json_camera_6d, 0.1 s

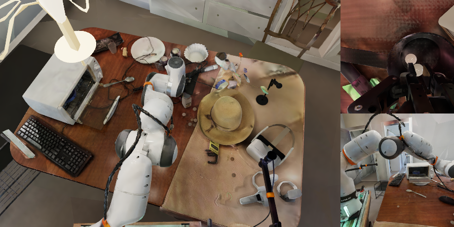R 48 -131 1425, 8 29 95, -33 91 -25, 18. Camera 1251, -1 -45 -89
{"arm": {"position": [0.048, -0.131, 1.425], "rotation": [0.940, 0.299, -0.165, -0.333, 0.909, -0.250], "gripper": 0.018}}

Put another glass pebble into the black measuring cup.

{"arm": {"position": [0.047, -0.128, 1.422], "rotation": [0.940, 0.299, -0.162, -0.333, 0.908, -0.254], "gripper": 0.000}}
